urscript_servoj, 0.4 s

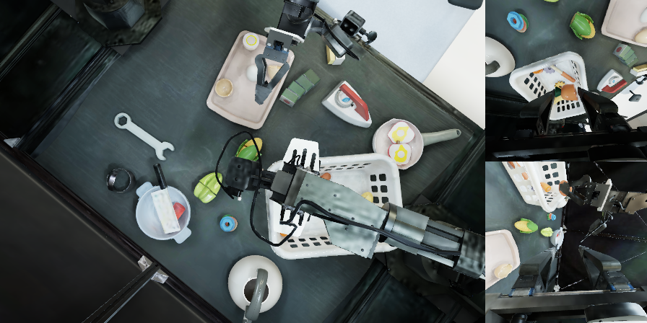R joints 25 14 8 -66 84 24, 11 -30 218, 85 34 -41, 39 12 91, 47. L joints 18 8 3 -5 87 -10, 91 128 165, -12 10 -99, -89 -45 6, 45. Camera 159 42 757, -7 -5 -100, -62 78 0
servoj([0.4284, 0.2428, 0.1331, -1.1558, 1.4627, 0.4204]) # right
rq_move(51) # right
servoj([0.3104, 0.1381, 0.0455, -0.0833, 1.5199, -0.1661]) # left
rq_move(60) # left

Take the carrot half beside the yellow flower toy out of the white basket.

servoj([0.4206, 0.3326, -0.0410, -1.1447, 1.6173, 0.2816]) # right
rq_move(55) # right
servoj([0.3164, 0.2836, -0.2445, -0.2261, 1.5701, -1.0298]) # left
rq_move(255) # left
